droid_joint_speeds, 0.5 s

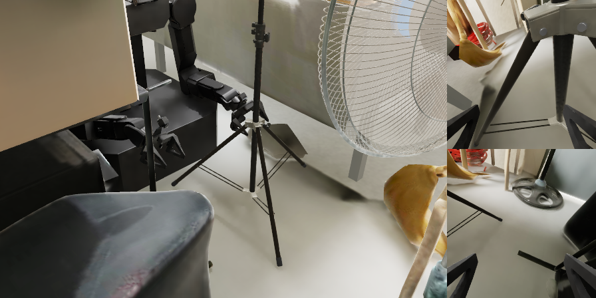R joints -3 13 6 -107 -5 12 39, 465 -188 -411, 90 20 -38, 30 -93 23, 99. L joints -3 -11 -5 104 -6 -3 -31, 448 218 -456, 93 -2 -35, -13 -95 -28, 100. Camera 1401 -813 394, -61 55 -56, 67 74 0

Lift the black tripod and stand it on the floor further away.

[-0.22, -0.22, 0.19, -0.08, -0.04, 0.02, 0.15, 0.01, 0.00, 0.00, 0.00, 0.00, 0.00, 0.00, 0.00, 0.01]
